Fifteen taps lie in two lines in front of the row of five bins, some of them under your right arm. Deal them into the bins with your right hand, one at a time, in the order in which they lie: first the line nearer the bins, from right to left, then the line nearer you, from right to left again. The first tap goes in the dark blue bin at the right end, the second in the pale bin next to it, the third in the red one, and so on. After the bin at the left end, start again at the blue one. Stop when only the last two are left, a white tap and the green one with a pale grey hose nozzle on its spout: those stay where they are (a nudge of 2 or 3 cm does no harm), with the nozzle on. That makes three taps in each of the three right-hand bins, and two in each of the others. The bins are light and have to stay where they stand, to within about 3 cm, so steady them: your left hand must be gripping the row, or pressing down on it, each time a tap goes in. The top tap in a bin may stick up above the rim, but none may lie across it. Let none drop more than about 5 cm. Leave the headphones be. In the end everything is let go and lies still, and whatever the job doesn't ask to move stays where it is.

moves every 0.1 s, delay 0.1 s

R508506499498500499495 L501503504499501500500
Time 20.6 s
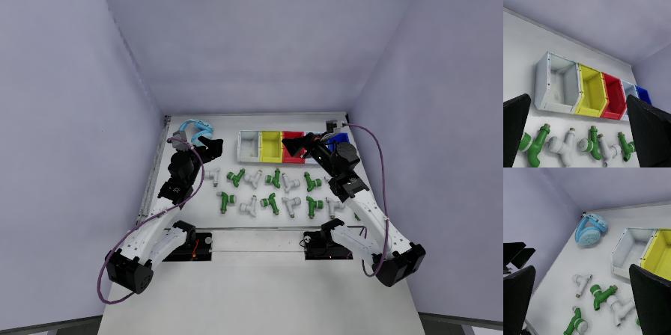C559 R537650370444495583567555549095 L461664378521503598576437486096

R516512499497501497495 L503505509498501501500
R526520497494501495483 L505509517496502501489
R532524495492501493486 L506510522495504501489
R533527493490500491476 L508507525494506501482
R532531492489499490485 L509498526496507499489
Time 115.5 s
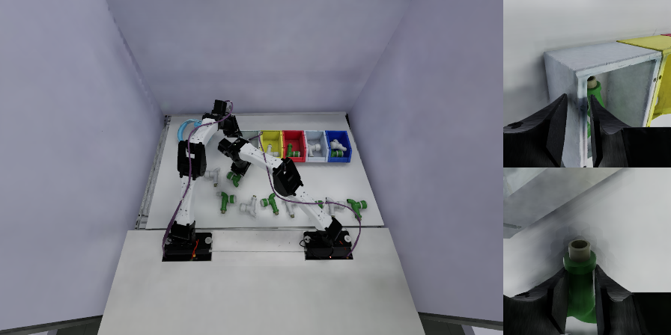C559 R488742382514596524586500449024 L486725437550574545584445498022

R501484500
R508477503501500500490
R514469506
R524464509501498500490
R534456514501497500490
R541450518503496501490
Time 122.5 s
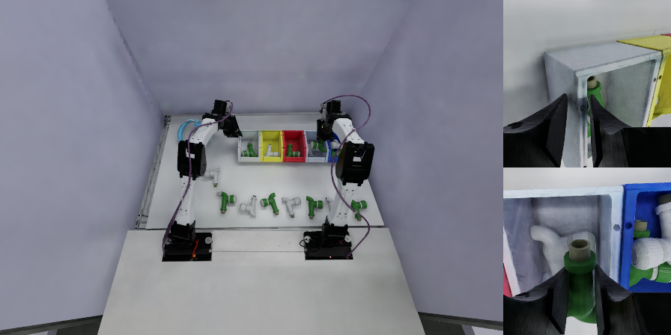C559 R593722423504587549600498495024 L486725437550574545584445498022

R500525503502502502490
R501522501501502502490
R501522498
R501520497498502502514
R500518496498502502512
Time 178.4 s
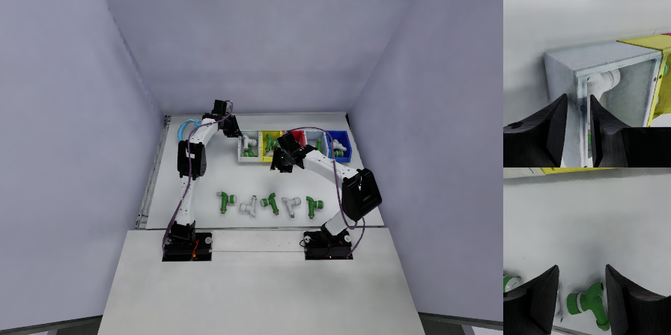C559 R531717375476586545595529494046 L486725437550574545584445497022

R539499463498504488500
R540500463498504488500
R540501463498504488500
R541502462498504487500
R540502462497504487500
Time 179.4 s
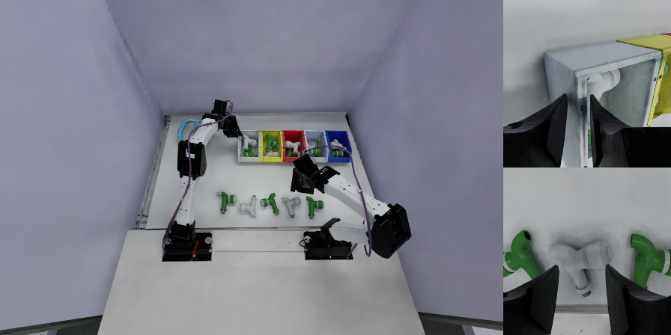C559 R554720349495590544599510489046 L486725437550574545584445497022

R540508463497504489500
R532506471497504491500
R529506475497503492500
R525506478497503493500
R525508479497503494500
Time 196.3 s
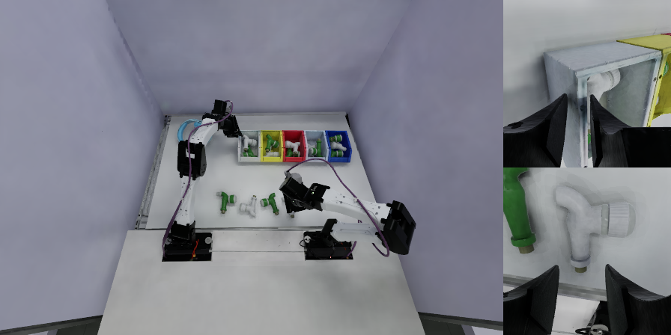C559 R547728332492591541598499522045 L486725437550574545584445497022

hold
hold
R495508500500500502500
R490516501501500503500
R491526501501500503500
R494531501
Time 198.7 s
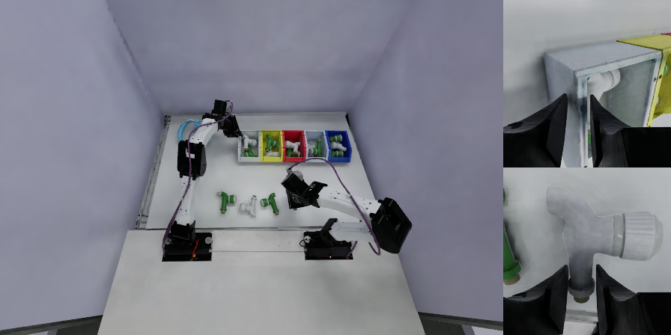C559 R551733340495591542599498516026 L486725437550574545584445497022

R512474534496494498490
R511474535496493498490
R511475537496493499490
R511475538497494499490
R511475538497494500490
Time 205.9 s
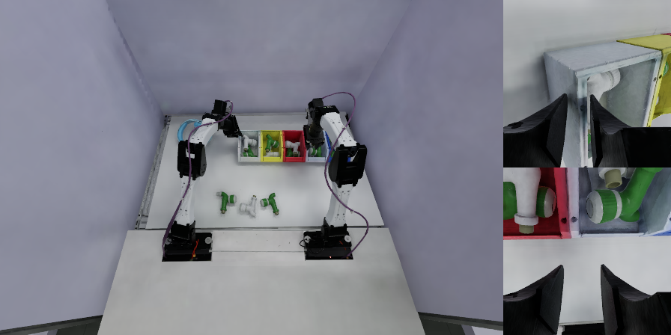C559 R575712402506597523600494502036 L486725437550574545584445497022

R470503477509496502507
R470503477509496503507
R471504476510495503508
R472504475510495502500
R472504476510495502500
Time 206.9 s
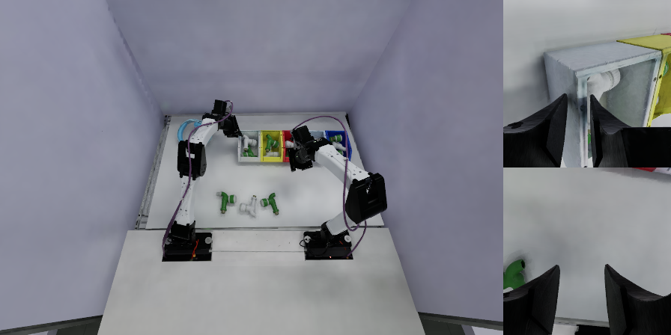C559 R553713372493592538599500517044 L486725437550574545584445497022

R475509476509498500500
R475509476509498500500
R476510475508499500500
R476510475508500500500
R476511475508500500500
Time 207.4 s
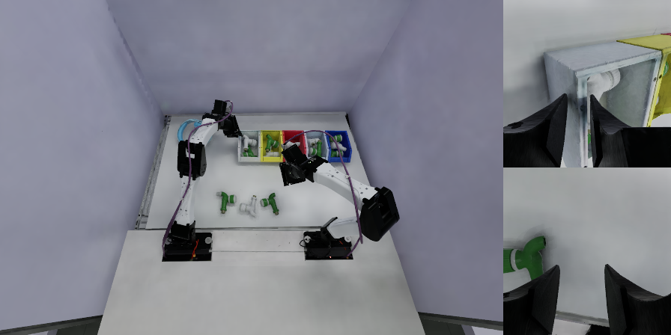C559 R543716357487589544597501526044 L486725437550574545584445497022

R476512475508501500500
R477513475508502500500
R478513478507503500500
R485510488507504500500
R488511492506505499500
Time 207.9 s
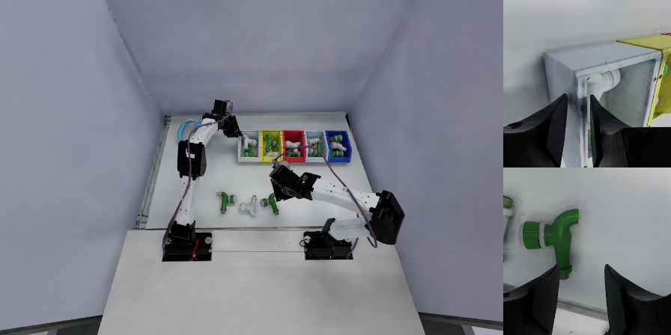C559 R533719343483586548595501532044 L486725437550574545584445497022

R490511495505505499500
R490511494505505498500
R491512494504503498500
R494512498504504497500
R497515501503504496500
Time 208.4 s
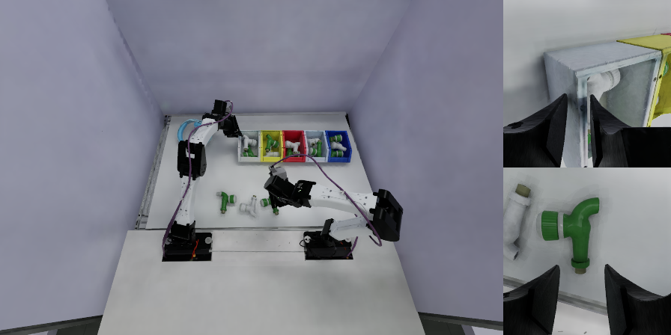C559 R529721338481584550595503531044 L486725437550574545584445497022

R498515503503503496500
R499517503503503496500
R499517502503502496500
R498517502503502495500
R498515503503502495500
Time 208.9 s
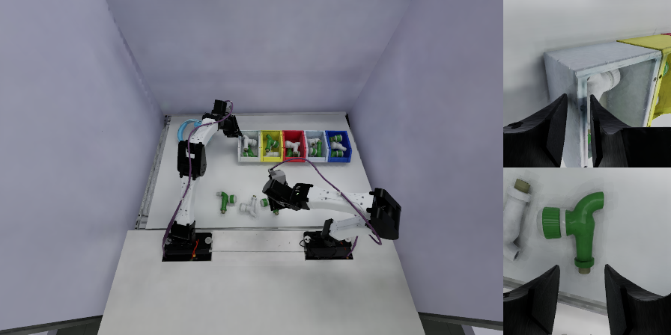C559 R528724336482584550596503529044 L486725437550574545584445497022

R499512504504502496500
R500510505504502496500
R501509506504501496500
R501507506504501496500
R501507506504501496500
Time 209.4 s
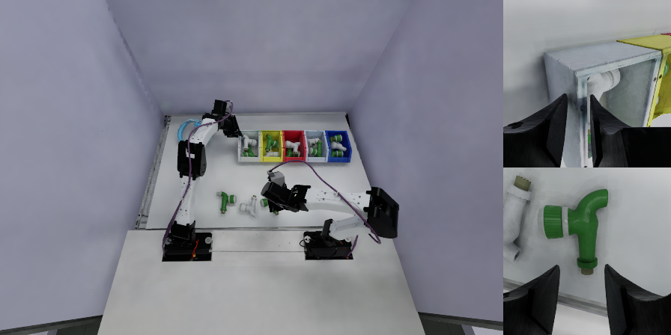C559 R527725335482584551596503528044 L486725437550574545584445497022

R502508506503501495500
R502507505503501496500
R502505503502501497500
R501501502
hold
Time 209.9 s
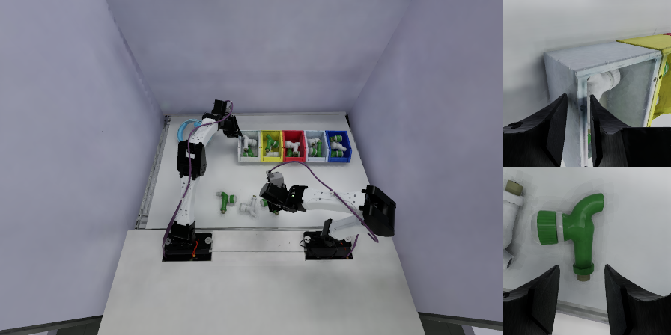C559 R527727337486583553596499528044 L486725437550574545584445497022

hold
hold
hold
R496508501500500501500
R493516502500500503500
R494527502
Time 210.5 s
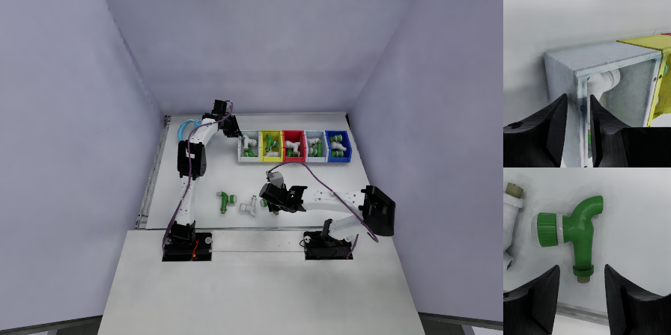C559 R527728337486583554596499527044 L486725437550574545584445497022

R496532501
R496528501500500502500
R495521501
R496514501500500502500
R497511501
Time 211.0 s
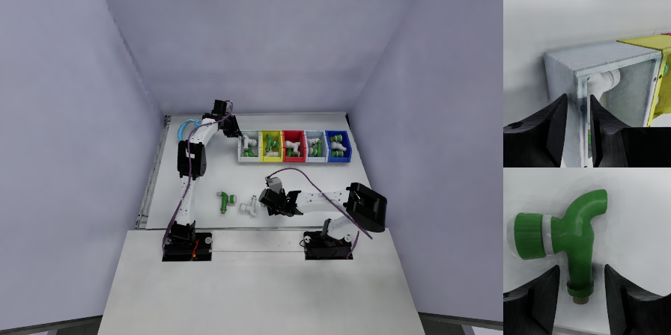C559 R528739337487584553596497527044 L486725437550574545584445497022

R498507500500500501466
R499504500500500501466
R502504499499500500475
R503504498498500499488
R503504498498500499488
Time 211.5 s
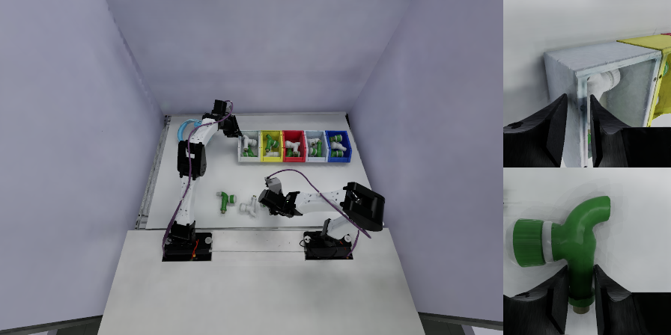C559 R527741337485583554596499527024 L486725437550574545584445497022

R503504498498500499488
R503495498
R503487498
R506480505
R508473512
R508467524498501502490
R505462533498501505490
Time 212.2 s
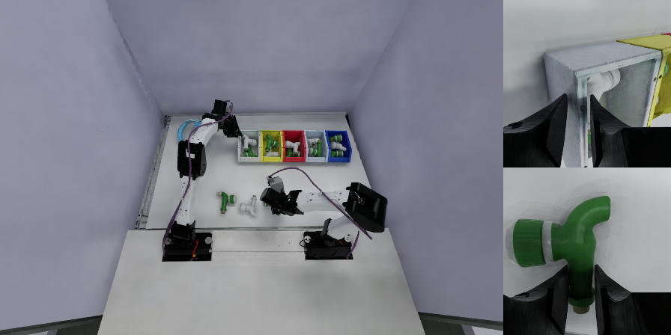C559 R531739339490584553597496525024 L486725437550574545584445497022

R504463537497500506490
R504465537496499507490
R504467536496498507490
R503468536496498507490
R503469537496498507490
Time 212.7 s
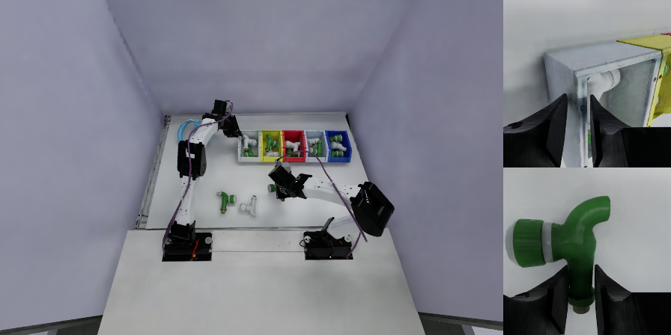C559 R536731353491586550599501516024 L486725437550574545584445497022

R503471538495498507490
R504474538495498507490
R505475537495498508490
R505474537495498508490
R505474538495499509490
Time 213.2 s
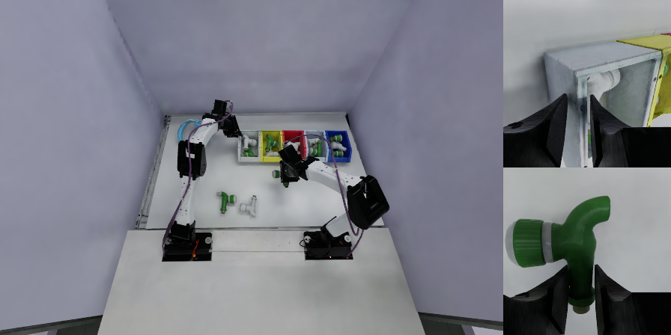C559 R542725367489589545599508509024 L486725437550574545584445497022

R505473540495499509490
R505474539496499509490
R506475538496499509490
R506475538496500508490
R507475538495500508490
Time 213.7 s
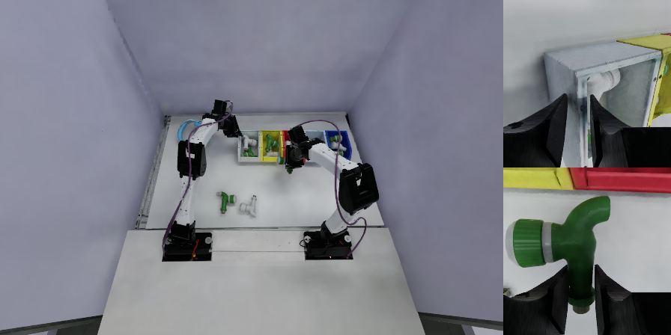C559 R547721383487591539599514500024 L486725437550574545584445497022

R507475539495500509490
R508476538496500509490
R510477536496500509490
R510477535496500508490
R509477535496500508490
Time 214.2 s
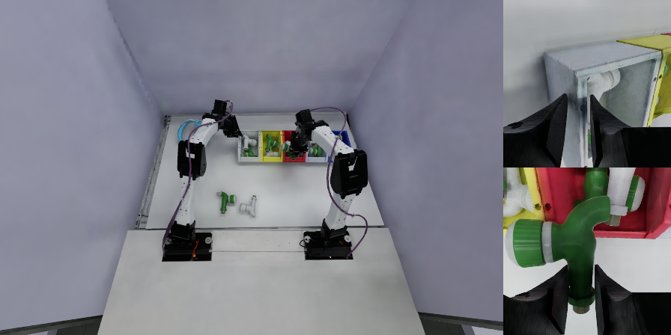C559 R553717400484593534598520492024 L486725437550574545584445497022

R509478535496500508490
R508479530496500508490
R505481520497498507490
R504483514497498506490
R502483510498497506490
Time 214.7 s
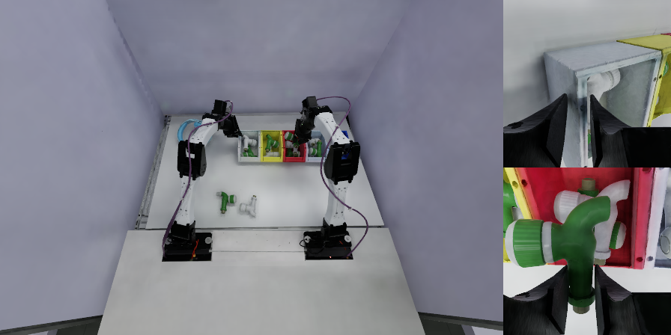C559 R558715414482594530596523485024 L486725437550574545584445497022

R501482512499497506490
R502483511500497506490
R501484505500497505490
R500484503500497505490
R499483503500497505490
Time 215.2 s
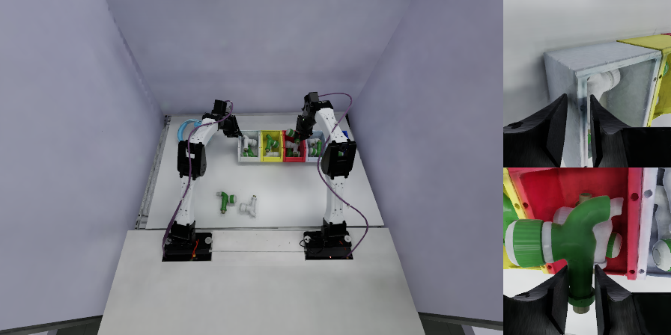C559 R560715419481594528596524484024 L486725437550574545584445497022

R499483507501497506490
R500484508502498505490
R501485506501498505490
R500485503501498505490
R498484502502497505490
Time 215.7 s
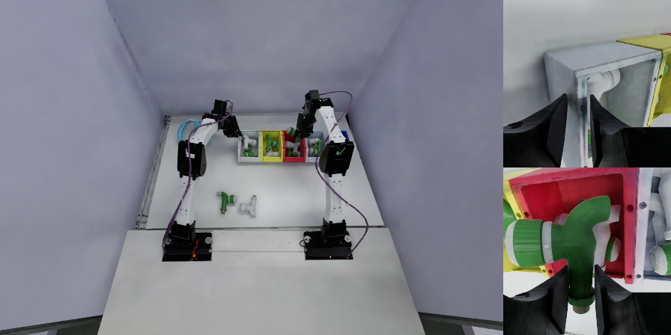C559 R561714422480594527595525483024 L486725437550574545584445497022

R498484498501497505490
R497484498502497505490
R497483500503497505490
R497484500503497505490
R498485500503497504490
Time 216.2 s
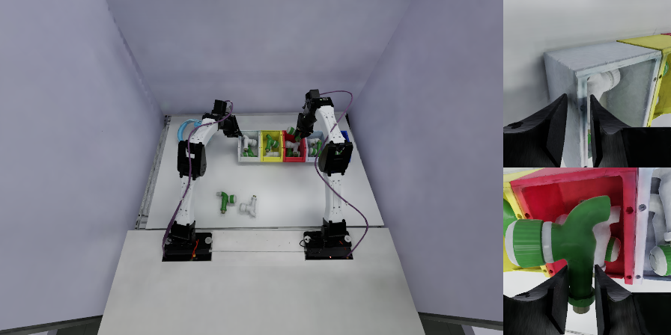C559 R561714422479594526595526483024 L486725437550574545584445497022

R498486500503498503490
R498489500502499502490
R498492500
R499493500
R500496501
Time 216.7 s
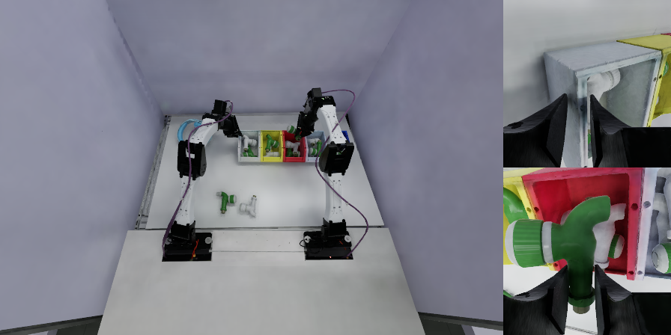C559 R561711422475593527594529485024 L486725437550574545584445497022

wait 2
R502508506501500499490
R503516512502500499490
R503529513
R503543512503500499490
R503549506500500499490
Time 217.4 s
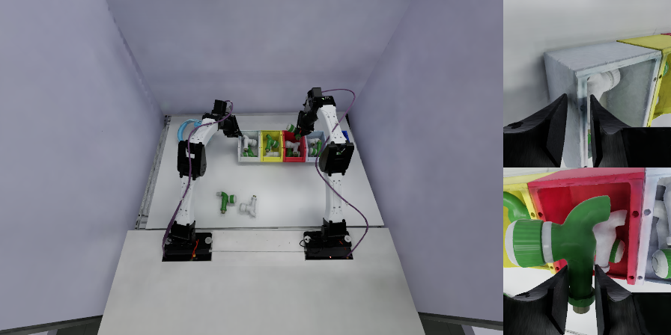C559 R560714424475593527594530486024 L486725437550574545584445497022

R503537504502500500490
R502515510506500500490
R502508508506500500490
R501504504504500500514
R500502502503500500512
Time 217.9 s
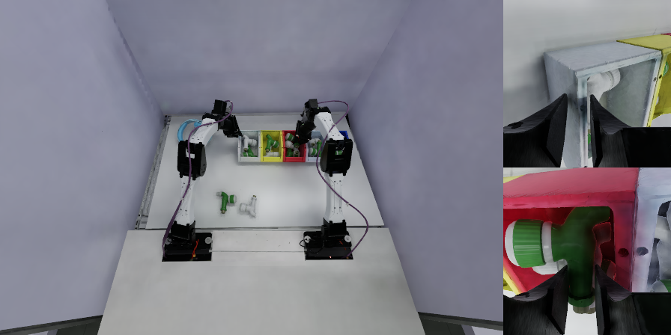C559 R562728423475594524595529485024 L486725437550574545584445497022

R500502502502500500510
R500503501
R501504500
R500504500
R501495500
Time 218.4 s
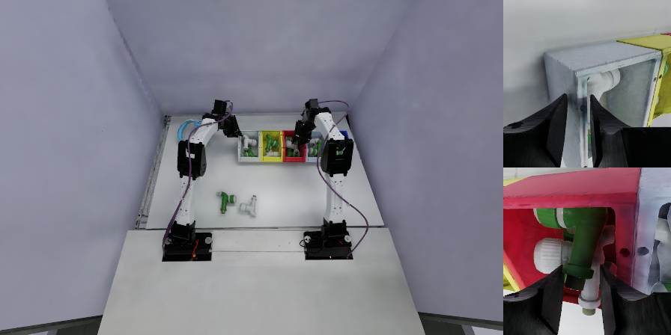C559 R561728423475593526594530485034 L486725437550574545584445497022

R501486499
R500468497
R500451495
R500440489500500499508
R500443480498500499508
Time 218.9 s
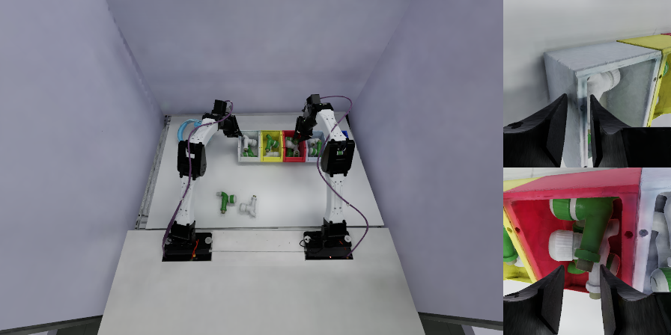C559 R561718425474592530594531487035 L486725437550574545584445497022

R501457468494501498518
R501463463493501498513
R500467463493501498515
R500467467496501499507
R500475477497501499505
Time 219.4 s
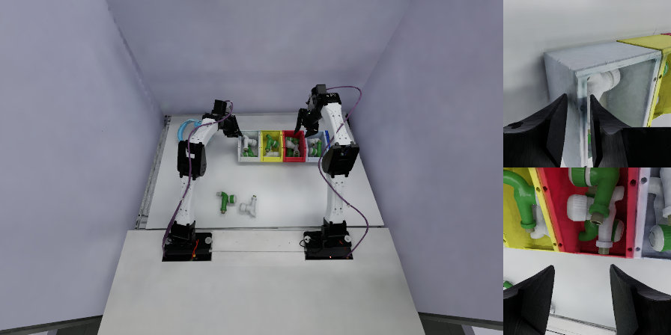C559 R562702417474593528594530486057 L486725437550574545584445497022

R500485484
R499495489497501499500
R499500493497501499500
R499500494497501499500
R499500495497501499500
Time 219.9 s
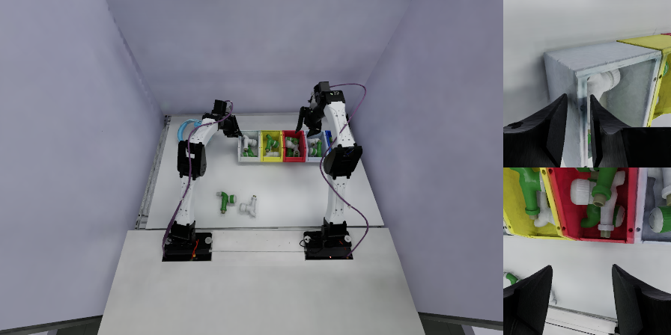C559 R562697414474592528594530486059 L486725437550574545584445497022

R499500495
R499499498
hold
hold
R500502502
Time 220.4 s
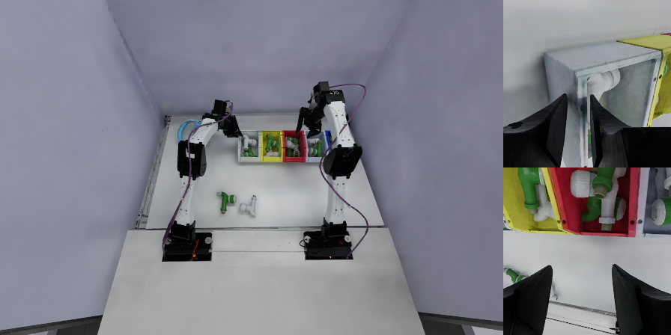C559 R561696412475593526594530485059 L486725437550574545584445497022

R501504502
R501505502
R500505502
R500505501 L499500500500500500514
R500505501 L500500500500500500511
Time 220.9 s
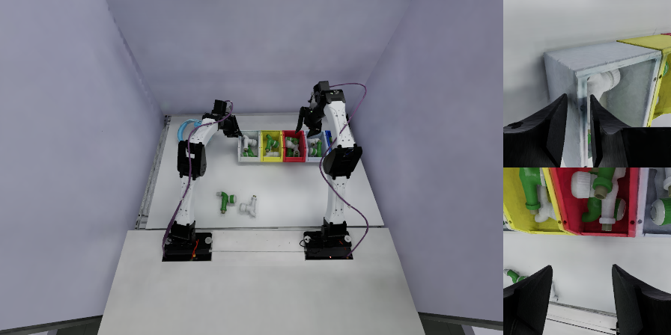C559 R561695412475593527594530485059 L486725437550574545584445497022

R500505501 L500500500500500500510
R500504501 L501492502
R500504501 L500489503
R500503501 L500490503
L497482500
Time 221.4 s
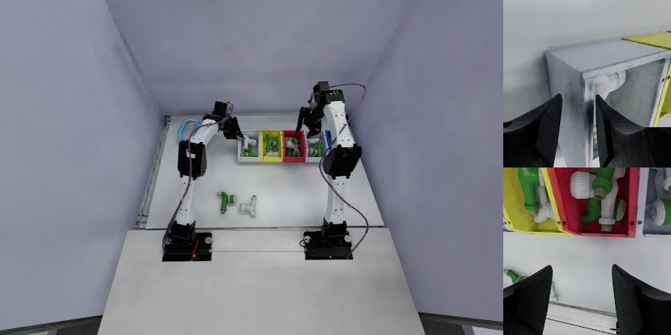C559 R561696412475593526594530485059 L486728436550575543584445498033

L494475497
L489465491
L485454485
L482445479502500500507
L480436478504499499507
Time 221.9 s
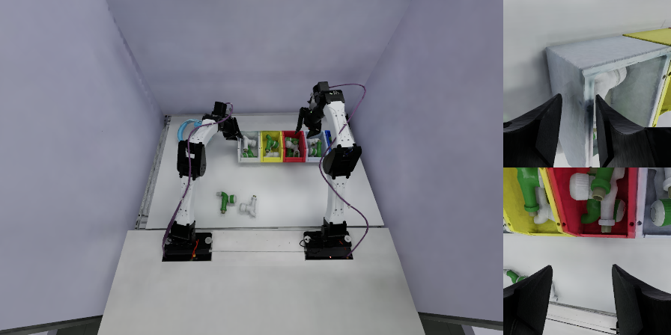C559 R561697412475593526594529485059 L485727433549577541584446499034

L481431479506499498512
L485431479508500497507
L490435479508501497509
L495440478508502496500
L501451484508502496500
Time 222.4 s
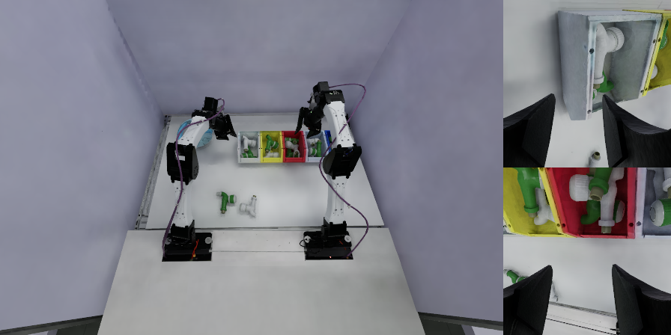C559 R561697412475593526594530485059 L476714424546579541586448502048

L504460491507502496500
L506467498507502496500
L507470500507502496500
L507470502508502496500
L507469503508502496500
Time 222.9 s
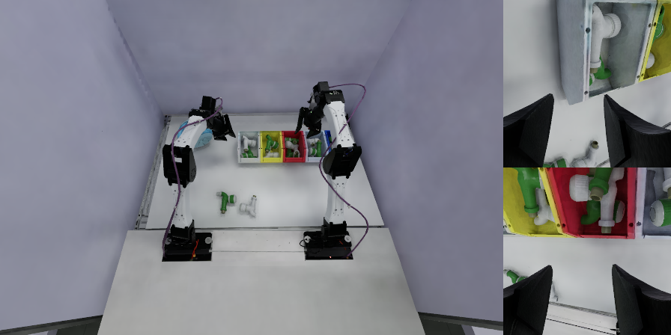C559 R561697412475593526594530485059 L475710421546579540586449503050

L507470503508502496500
L507472503508502496500
L506478503506502496500
L505487504504502497500
L504496504
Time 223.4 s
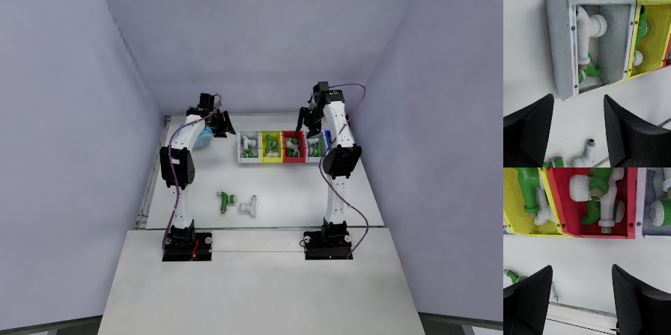C559 R561697412475593526594530485059 L476703420549575544584446499050

L503501504
L501504504
L501505503
L501507502
L500508501
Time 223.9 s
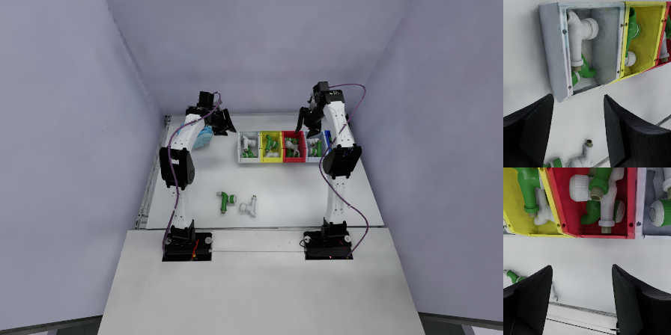C559 R561697412475593526594530485059 L477700421550573546583445497050

L500509501
L500509500
L500508500
L500506500
L499503500
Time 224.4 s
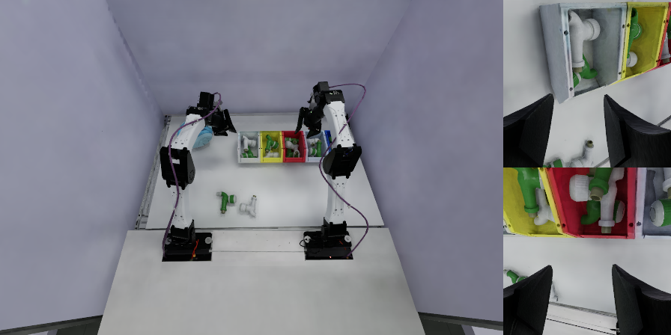C559 R561697412475593526594530485059 L477702421550574545584445497050

hold
hold
hold
hold
hold
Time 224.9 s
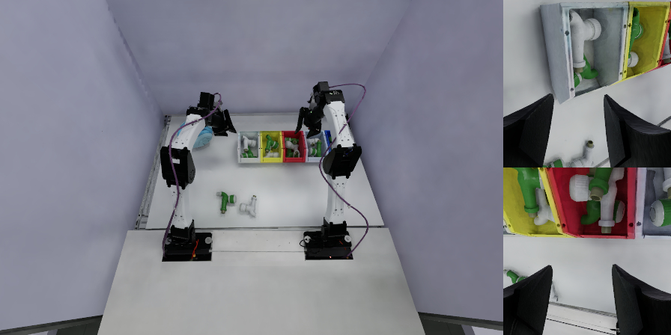C559 R561697412475593526594530485059 L477702422550574545584445497050

hold
hold
hold
hold
hold
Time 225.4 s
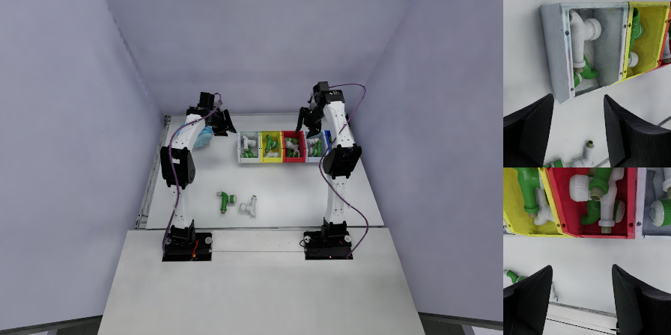C559 R561697412475593526594530485059 L477702422550574545584445497050

hold
hold
hold
hold
hold
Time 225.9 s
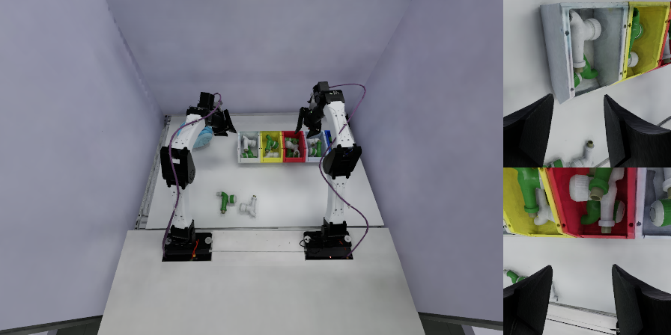C559 R561697412475593526594530485059 L477702422550574545584445497050

done
